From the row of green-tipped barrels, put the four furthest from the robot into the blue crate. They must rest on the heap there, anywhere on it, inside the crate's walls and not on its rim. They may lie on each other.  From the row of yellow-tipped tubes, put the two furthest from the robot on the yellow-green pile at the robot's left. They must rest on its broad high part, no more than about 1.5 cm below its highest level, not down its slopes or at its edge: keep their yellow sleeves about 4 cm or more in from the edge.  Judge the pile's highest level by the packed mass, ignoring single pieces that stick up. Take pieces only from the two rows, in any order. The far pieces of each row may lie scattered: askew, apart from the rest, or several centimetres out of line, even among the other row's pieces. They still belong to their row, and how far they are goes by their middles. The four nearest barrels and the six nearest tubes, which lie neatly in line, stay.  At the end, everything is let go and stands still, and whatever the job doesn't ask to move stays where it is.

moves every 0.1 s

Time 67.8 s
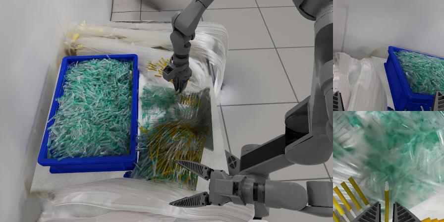C556 R515761458500600500433500574016e569631492 L503704322409534524514470594119e667668296

R500505500
R500505500
R500505500
R501504500
R501504499
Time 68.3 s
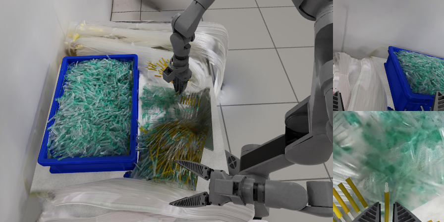C556 R515763459500600500433500574016e569633492 L503704322409534524514470594119e667668296

R500503500
hold
hold
hold
R499500500500500501484
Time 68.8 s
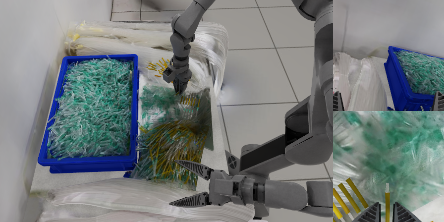C556 R515764458501600500433500574016e569633492 L503704322409534524514470594119e667668296

R499500500500500501484
hold
hold
hold
R500493500
R500486500
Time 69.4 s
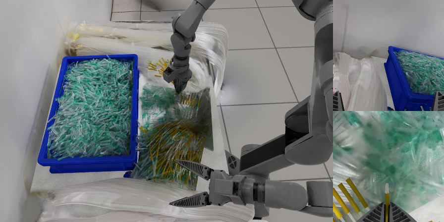C556 R515763459500600500433500574003e569632492 L503704322409534524514470594119e667668296

R500470496
R499458491
R497471495
R497489499
R500498500
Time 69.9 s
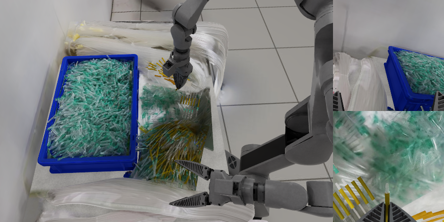C556 R514752457500600500433500574003e569626492 L503704322409534524514470594119e667668296

hold
R501498499
R500498499
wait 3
R499496487500497500497
R498493474500495500497
R497491467500493500497
R497491466500492500497
R497491465500493500497
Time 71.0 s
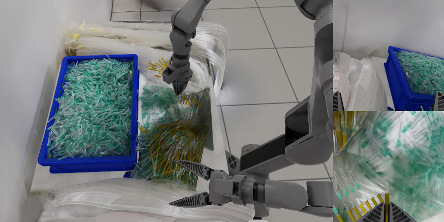C556 R513747443500600499426500567003e565624486 L503704322409534524514470594119e667668296

R499494476501495500497
R498495476501495500497
R497493469500494500497
R497493464500493500497e487492473
R499496476500495499497e490491479
